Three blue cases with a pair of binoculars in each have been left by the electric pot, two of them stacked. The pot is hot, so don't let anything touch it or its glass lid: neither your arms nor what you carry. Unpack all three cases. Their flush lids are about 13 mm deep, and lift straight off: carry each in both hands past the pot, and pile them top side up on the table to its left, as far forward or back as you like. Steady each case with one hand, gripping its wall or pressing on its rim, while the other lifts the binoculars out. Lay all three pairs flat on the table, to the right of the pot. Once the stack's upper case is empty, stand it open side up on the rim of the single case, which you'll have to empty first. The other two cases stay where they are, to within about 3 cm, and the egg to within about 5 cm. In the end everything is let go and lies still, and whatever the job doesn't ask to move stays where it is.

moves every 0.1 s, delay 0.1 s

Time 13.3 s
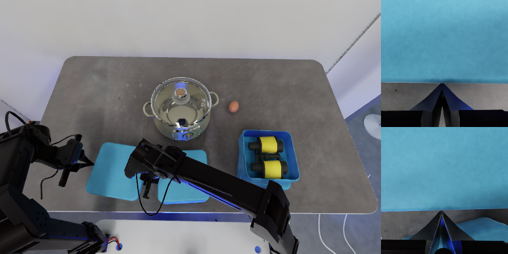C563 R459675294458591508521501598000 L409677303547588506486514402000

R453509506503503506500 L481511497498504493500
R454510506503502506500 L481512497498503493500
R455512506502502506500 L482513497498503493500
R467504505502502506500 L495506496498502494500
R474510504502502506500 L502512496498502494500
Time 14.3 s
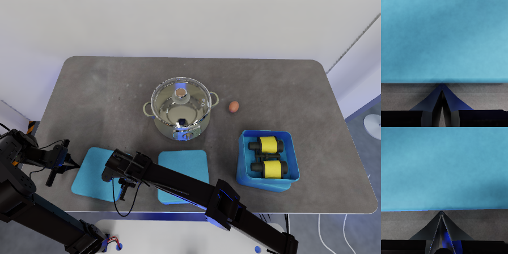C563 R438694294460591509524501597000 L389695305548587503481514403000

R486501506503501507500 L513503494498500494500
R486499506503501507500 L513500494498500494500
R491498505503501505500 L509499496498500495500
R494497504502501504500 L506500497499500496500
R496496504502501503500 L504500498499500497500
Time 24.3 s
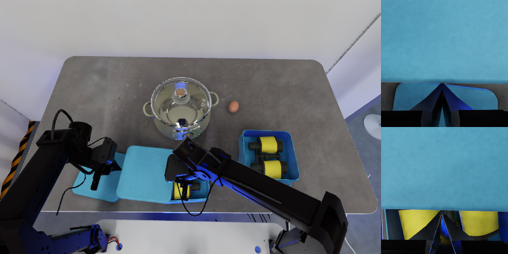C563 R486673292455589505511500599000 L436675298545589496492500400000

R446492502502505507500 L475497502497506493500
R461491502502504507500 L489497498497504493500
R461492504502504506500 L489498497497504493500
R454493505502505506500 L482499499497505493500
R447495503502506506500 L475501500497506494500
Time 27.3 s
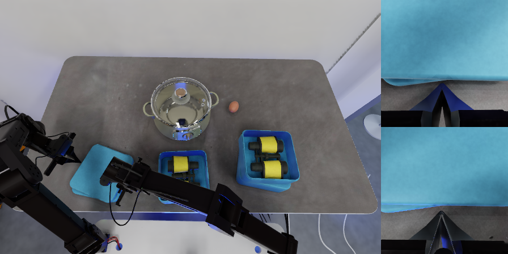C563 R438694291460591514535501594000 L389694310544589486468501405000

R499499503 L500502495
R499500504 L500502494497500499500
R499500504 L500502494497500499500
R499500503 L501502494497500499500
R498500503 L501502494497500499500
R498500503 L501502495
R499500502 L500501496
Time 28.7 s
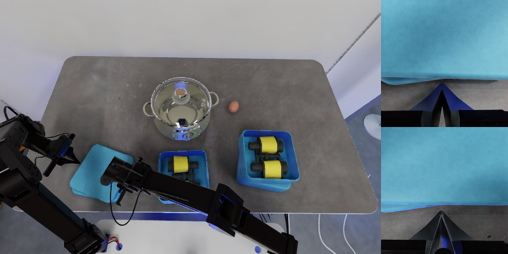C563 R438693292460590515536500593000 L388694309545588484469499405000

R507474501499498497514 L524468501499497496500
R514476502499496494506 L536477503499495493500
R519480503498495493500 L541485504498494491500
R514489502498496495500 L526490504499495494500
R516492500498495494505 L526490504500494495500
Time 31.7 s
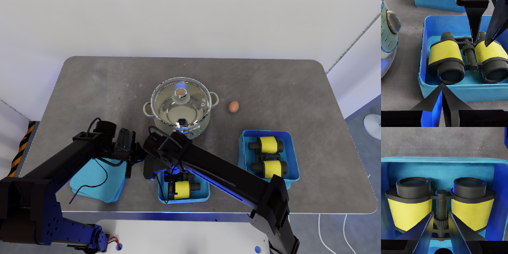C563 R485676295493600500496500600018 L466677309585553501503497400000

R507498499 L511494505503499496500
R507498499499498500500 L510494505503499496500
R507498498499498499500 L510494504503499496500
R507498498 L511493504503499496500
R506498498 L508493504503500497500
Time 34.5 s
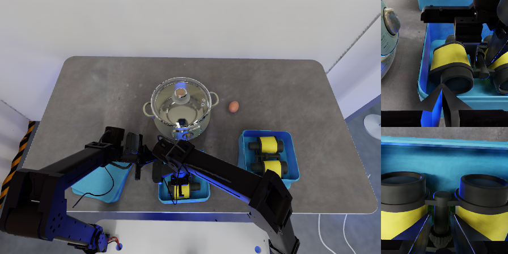C563 R489690296494600499494500600020 L472683311588547505506498400000

R500504500500500499483 L496509499498498504500
R500504500500500499483 L496509499498499504500
R501500500500500499483 L496509499498499504500
R501496500 L497509498498499504500
R501483500 L497509498498499504500
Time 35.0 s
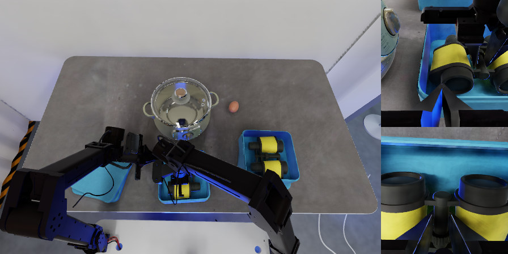C563 R489690296494600499494500600017 L472683311588547505506498400000

R500473500 L497508499498499504500
R500478500 L497508499498499504500
R501479499 L497508499499499504500
R501480499 L497508499499499504500
R501479500 L497508499499499504500
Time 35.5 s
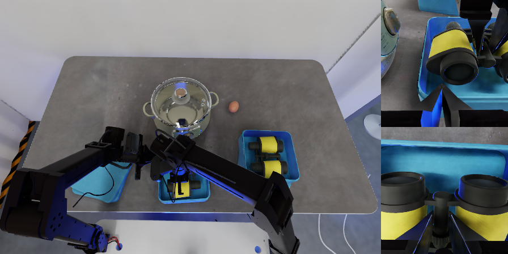C563 R488682296494600499493501600017 L472683311588547505506498400000

R501482500 L497508499499499504500
R501485500 L497508499499499504500
R501487500 L497508499499499504500
R501488500 L497508499499499504500
R501488500 L497507499499499504500
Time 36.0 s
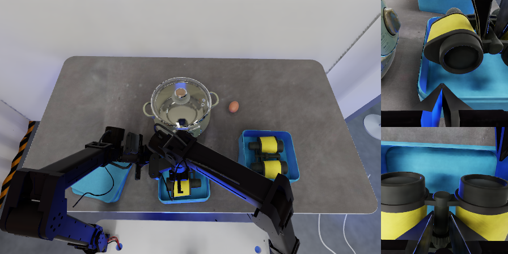C563 R488676296495600499493501600017 L472683311588547505506498400000

R500488500 L497508499499499504500
R500489500 L497508499499499504500
R500492500 L497508499499499504500
R500496500 L497508499499499504500
R500497500 L497507499499499504500
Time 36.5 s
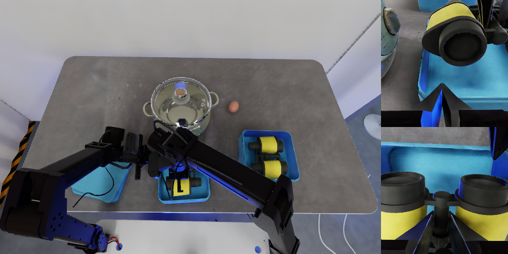C563 R488673296494600499493501600017 L472683311588547505506498400000

R500497500 L497507499499499504500
R500497500 L497508499499499504500
R500498500 L497508499499499504500
L497507499499499504500
L497508499499499504500
L497508499499499504500
L497507499499499504500
L497508499499499504500
L497508499499499504500
L497508499499499504500
L497508499499499504500
R500492500 L498498501500499502500
R500486500 L500488502502500500500
R514484500500501500490 L501484501
R529486501499502498490 L504479501
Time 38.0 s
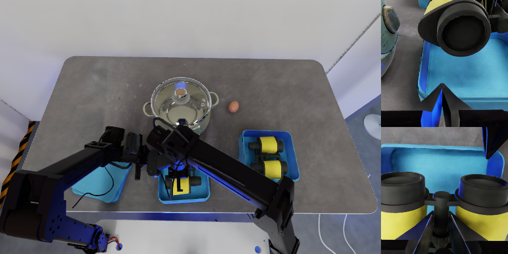C563 R489669296493600500494499600017 L471683311587550505507498400000

R537485503499503497490 L506475501502501496500
R537486504500503497490 L511473501502501495500
R537488503500502498490 L516473499502501495500
R537488503500502498490 L518473499502501495500
R538489504500502498490 L519473500503501495500
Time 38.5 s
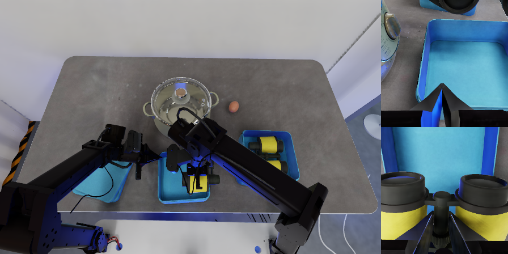C563 R505661297496600501499499600017 L473678310584553506509496400000

R538491504499502498490 L520475500503502495500
R538491505499502498490 L522475500503502494500
R538492506499502498490 L522476500503502494500
R538492505500502499490 L522475500503502494500
R538493505500502499490 L522475500503502495500
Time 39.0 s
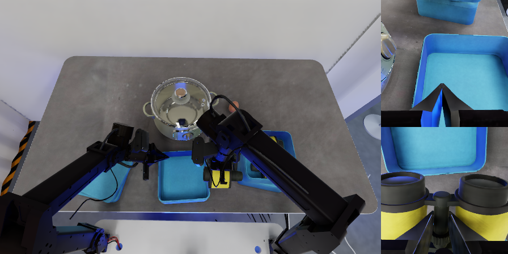C563 R523655300497600501505499600017 L480673309584555506510497401000

R524496503 L516478501503502495500
R524498503499501499490 L517479501503502494500
R530498504498501499490 L520478500503502494500
R538495507499503499490 L524476499503503494500
R524497503 L517478500503503494500
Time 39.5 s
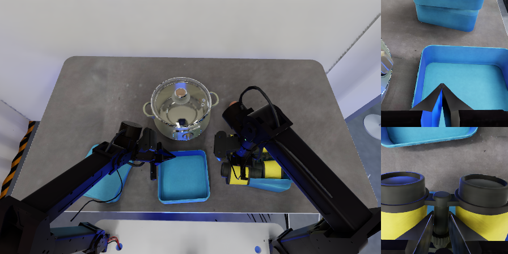C563 R537652302498600502510499599017 L487670308583556507511497401000

R523499503499500500490 L517480500502503494500
R529499505498501500490 L520479500502503494500
R538497507499502500490 L524477499503504494500
R524499503 L518481499502503494500
R523500503499500500490 L518482499502503495500
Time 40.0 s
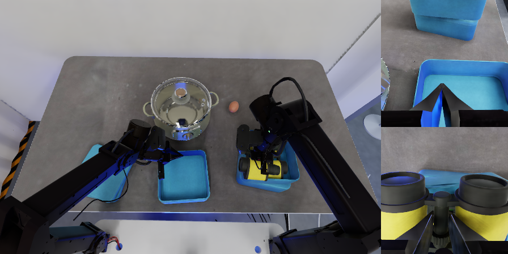C563 R551650305498600502515498599017 L493667308582556508511498401000

R529500505498501501490 L521481499502504495500
R539499507498503500490 L525479499502504494500
R538500507499502501490 L525480499501504494500
R536501507499501501490 L525480499502504495500
R535502508499502501490 L525479499502504495500
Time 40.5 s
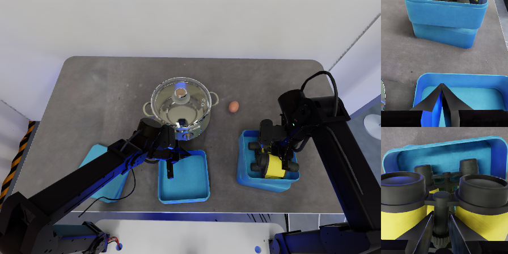C563 R565650308498600502519499598017 L499665308582557507511498401000

R521502505 L518482498501504494500
R521502504499500502490 L517483499501504494500
R527503506499501502490 L521482499501504494500
R537504508499503501490 L526481499501505494500
R522503505 L519483498501504494500
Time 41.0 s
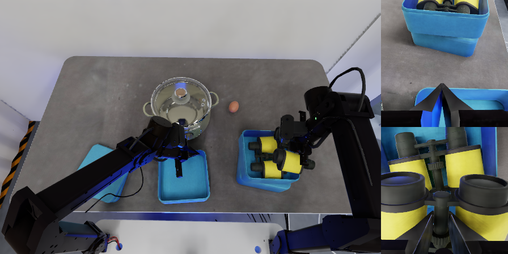C563 R581650311497600502525499597017 L507663309581558507510498400000

R522504506499500502490 L518483498501504494500
R528505508499501502490 L522482499501505494500
R537507508499503502490 L526481499502505494500
R522505505 L518484497501504495500
R520505505499501502490 L518484498501504495500
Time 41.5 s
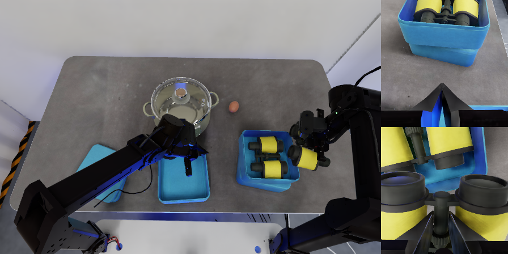C563 R596652315496600502530500595017 L514662309581558506508499400000

R526507508499502502490 L522483499501505494500
R535510509499503502490 L525484499500505494500
R536512508499503501490 L526484498500506494500
R534514509499502502490 L525484499500505494500
R533515510499502502490 L525484499501505495500
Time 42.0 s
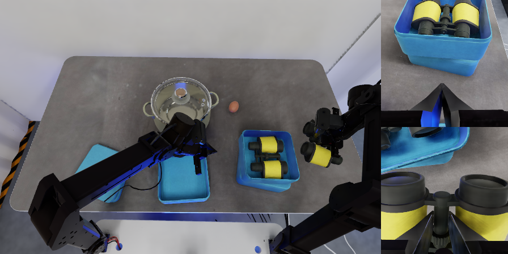C563 R610655319495600502535500594017 L522661310581558505507499400000

R520510506 L518485497501505495500
R518512506500502502490 L518486497500505494500
R523515507500502502490 L522486498500505494500
R531521509500504502490 L525485499500505494500
R532524509499504501490 L526486497500506494500
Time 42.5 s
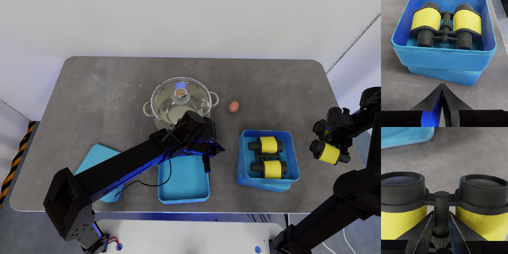C563 R623661322493600502539501592017 L529661311581559504505499400000

R528525510500503501490 L525487498500506495500
R527526509500503501490 L525488499500505495500
R526528508500503501490 L525487498500505495500
R525530508500503501490 L525488498500505495500
R523531509500503501490 L525489498500505495500
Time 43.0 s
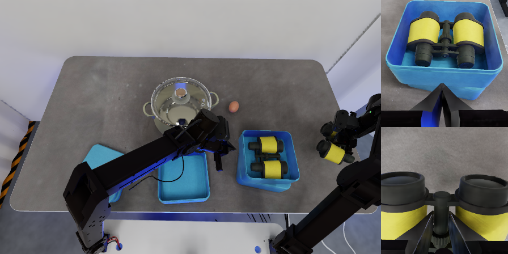C563 R636671326494600503545500589017 L538661312581559502503499400000

R514520506 L518489497499505494500
R509520503 L516489496499505494500
R506521502 L517487496499505494500
R506525502499501501490 L518487497500505494500
R505523501 L516488496500505495500
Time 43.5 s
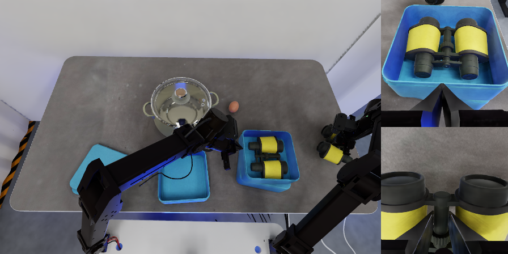C563 R643683329494600503548500588017 L545662313580559501502499400000

R504518500 L514489496500505495500
R504515499 L512488496499505494500
R503513498 L511488496499505494500
R501513498 L509487495500505494500
R500513498 L508487494500505494500
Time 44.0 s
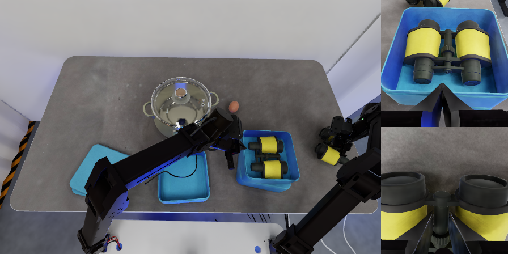C563 R645689330495600504549500587017 L548662314580560500501499400000

R500512498 L508487494500505494500
R500511498 L507486494500504494500
R499510497 L507486495500504494500
R499508497 L507487495500504494500
R499508497 L506488495499504495500
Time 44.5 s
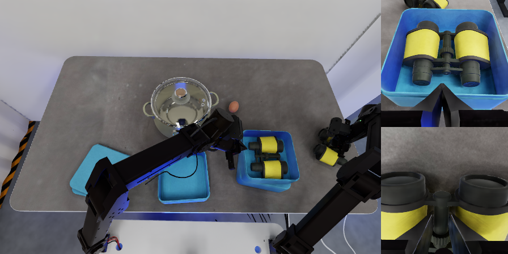C563 R645691330495600504549499587017 L548662313581559499500499400000

R499508497 L504491497499503497500
R499508497 L502495498
R499508497
R499508498
R499507498
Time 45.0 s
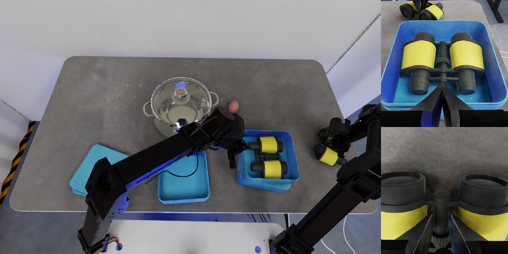C563 R645691330495600504549499587017 L550659312583556497497499400000

R499507498
R499507498
R499506498
R499506498
R499506498
R499506498
R499506498
R500506498
R499506498
R500506498
R500506498499500501514
R499506498499500501506
R499505498
R499503498
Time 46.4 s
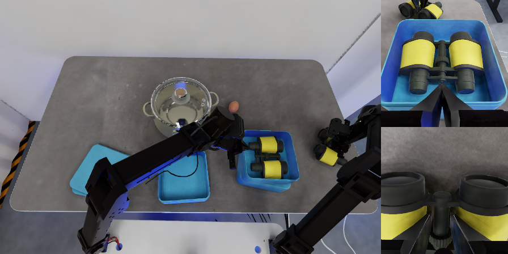C563 R645692330494600504549499587021 L550659312583556496497498400000

R499502498
R499502498
R499494498
R499486498
R498469498
R497453498
R482449495501497500500
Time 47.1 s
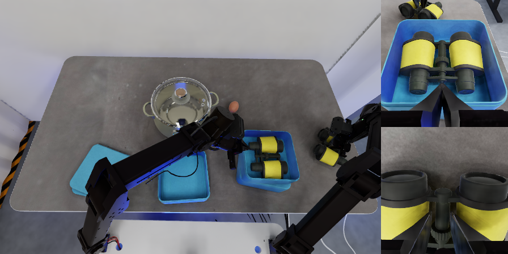C563 R645687330493600502549501587021 L550659312583556496497498400000

R466455489500493500500
R460463490501491500500
R463468492503492499500
R467474493503493499500
R468475493503493499500
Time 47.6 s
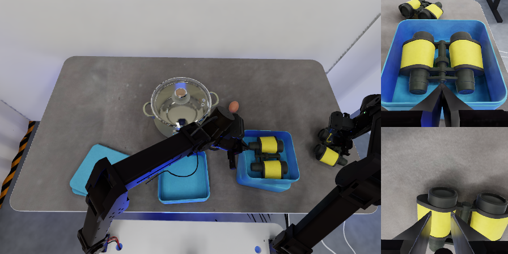C563 R631672325492600500539504592021 L550659312583556496497498400000

R466475494503492499500
R465476493503492499500
R478482496503495499500
R478483495503495499500
R472483493503494499500
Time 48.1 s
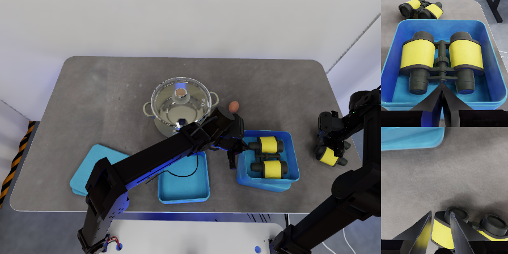C563 R617666321492600499529503596021 L550659312583556496497498400000

R464479492503493499500
R476483496503496499500
R477486494503496499500
R471487492503495499500
R464484492503493499500
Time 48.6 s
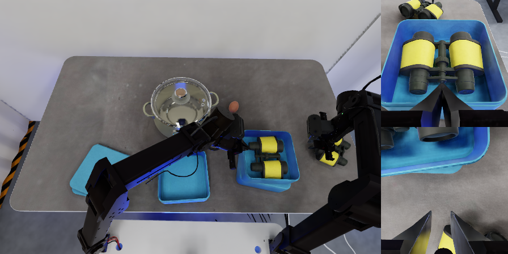C563 R604662317492600498520504598021 L550659312583556496497498400000

R476486496503496499500
R477489494503497500500
R471491492503496500500
R465490493504495500500
R475490496504497500500
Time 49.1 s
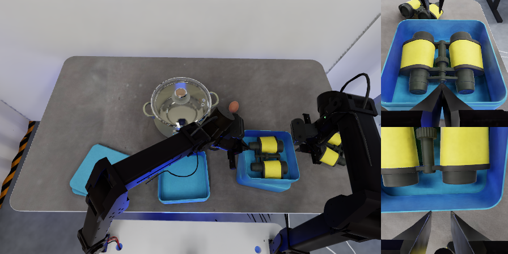C563 R589660314493600497510504599021 L550659312583556496497498400000

R481492497503498500500
R482493497503498500500
R481493497504498500500
R485492498504499500500
R488493499504499500500
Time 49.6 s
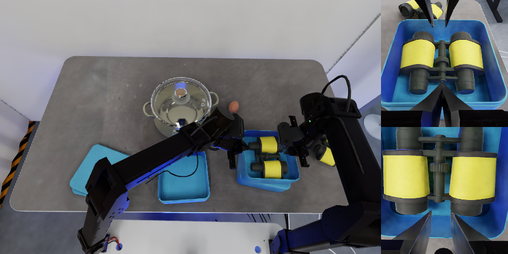C563 R580660312493600497505504600021 L550659312583556496497498400000

R490493499504499500500
R491492500504500500500
R491492500504500500500
R491493500503500500500
R492493500504499500500
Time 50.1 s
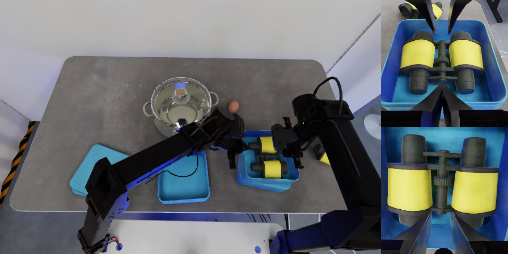C563 R576660311493600497503503600021 L550659312583556496497498400000

R495492500504500500500
R498492501504500500500
R499492502503501500500
R499492502503501500500
R499492502504501500500
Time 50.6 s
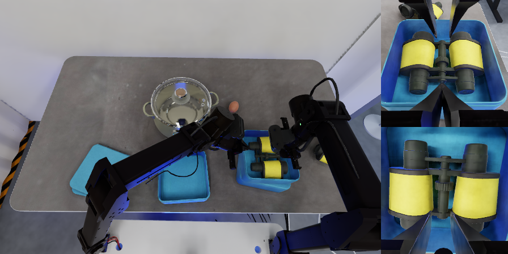C563 R574661310493600497502503600021 L550659312583556496497498400000

R498491501504500500500
R499493501
R499497501
hold
hold
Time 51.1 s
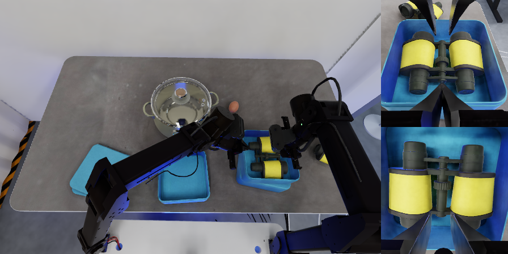C563 R574659311493600500502500600021 L550659312583556496497498400000

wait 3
R500515501 L501510500
R501530501 L501520500
R501524502 L501518500
R501520503 L501512500
R501524502 L501508501
R501523501 L500509500
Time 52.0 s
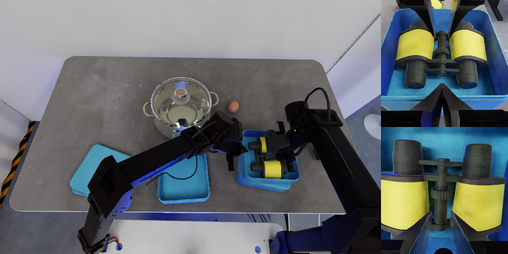C563 R574669311493600500502500600021 L550665312583556496497498400000

R501515502 L499509499500499501500
R501508502 L498509499
R501505500 L496511499498499504500
R501503500499501500478 L496511499498499504500
R501503500499501500478 L496510499498499504500
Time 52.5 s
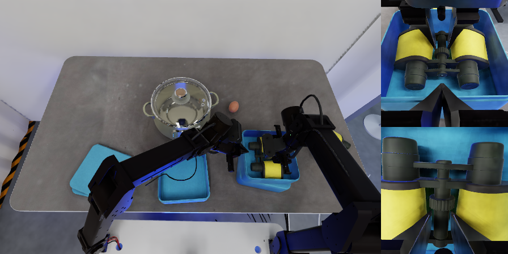C563 R574674311493600500502500600019 L550666312584555496496499400000

R501502500500501500483 L496510499498498504500
R501502500500501500483 L496511499498498504500
R501498500499501500483 L496510499498498504500
R501494500 L496510498498499503500
R501482500 L496509499498499503500
R500472500 L497509499498499503500
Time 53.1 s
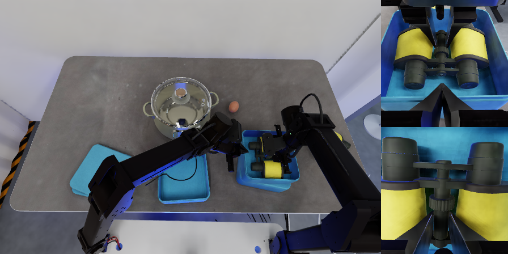C563 R574673311494600499503501600017 L550666312584555496496499400000

R500478499 L497508499498499503500
R500481497 L497508499499499503500
R500481498 L497508499
R500479500 L497507499
R499483499 L497507499
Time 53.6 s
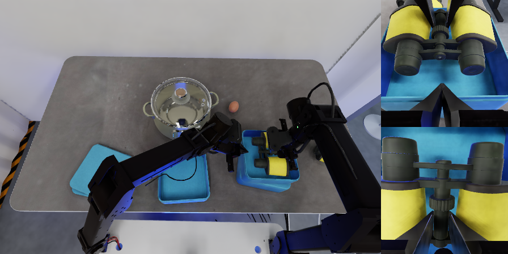C563 R574664311494600499503501600017 L550666312583555496496499400000

R499487498 L498507499
R499490498 L498507499
R499490499 L498506499
R499490500 L498506499
R499490500 L498507499
